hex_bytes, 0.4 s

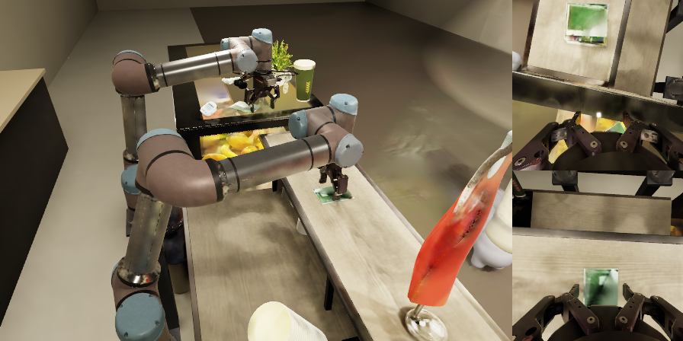R 242 700 878, 0 100 0, -28 0 96, 88. L 31 637 1346, 2 100 0, -91 2 -41, 87. Camera 1019, 0 58 82, 100 -1 0

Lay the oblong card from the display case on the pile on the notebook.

80080080080080080000062B8608017F27FF44D000
